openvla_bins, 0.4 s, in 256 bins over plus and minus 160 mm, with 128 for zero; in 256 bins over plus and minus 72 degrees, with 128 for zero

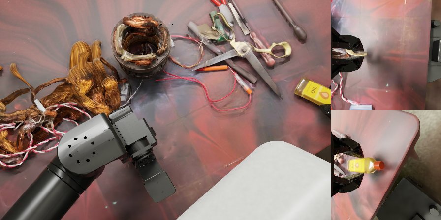R 368 -27 1151, -37 -1 93, -49 85 -19, 43. L -63 89 1129, -1 21 98, -87 48 -11, 14. Camera 1154, 0 -20 -98

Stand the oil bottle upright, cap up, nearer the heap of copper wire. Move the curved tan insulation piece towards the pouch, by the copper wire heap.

99 141 93 114 152 145 68 109 139 114 129 122 95 0
